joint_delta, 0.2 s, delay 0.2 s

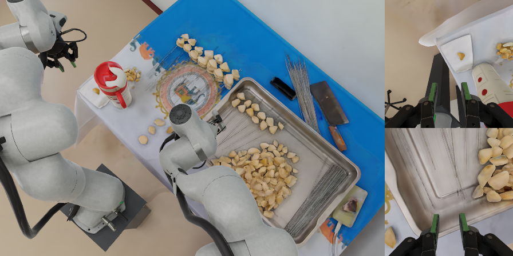R joints 42 25 12 -115 -21 132 91, 372 141 78, 9 -17 -98, -36 -92 13, 35. L joints 24 -1 32 -129 -1 118 -5, 269 690 197, -8 -16 -98, 89 -46 0, 41. Camera 133 -17 1363, 20 17 -97, 64 -77 0

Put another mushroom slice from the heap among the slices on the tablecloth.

R496412460381461508588501 L500500500500500500500501
